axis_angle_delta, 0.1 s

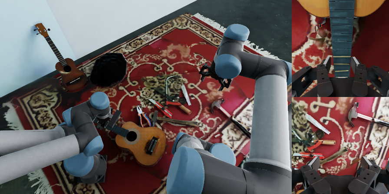R 324 -310 317, -4 -1 -100, -65 -76 3, 85. L 231 247 98, 6 14 -99, -90 45 0, 43. Camera -144 8 968, 53 0 -85, -2 -100 -2

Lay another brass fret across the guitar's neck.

left position: 5.3 -3.5 2.1; rotation: -0.12 0.09 -0.99 4.0; gripper: 5.0
